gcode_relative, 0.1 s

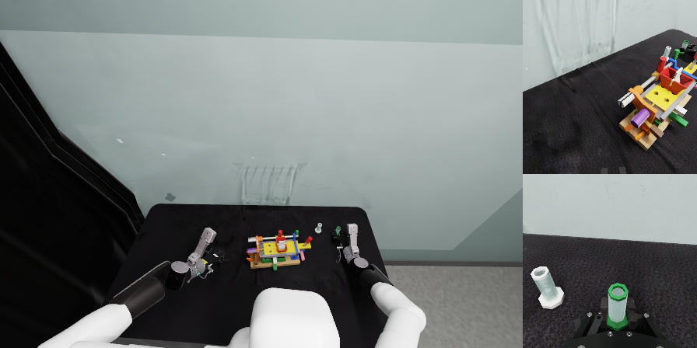R 675 -327 30, 93 15 -32, 16 -99 0, 20. L 432 235 177, 66 -42 -62, -54 -84 0, 13. Camera -79 65 1197, 70 2 -71, 5 -100 3

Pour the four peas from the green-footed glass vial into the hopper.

T1 G91 G1 X-0.1 Y0.3 Z-1.3 A0.0 B0.0 C0.0 S0.0
T2 G91 G1 X0.0 Y0.0 Z0.0 A0.0 B0.0 C0.0 S13.0
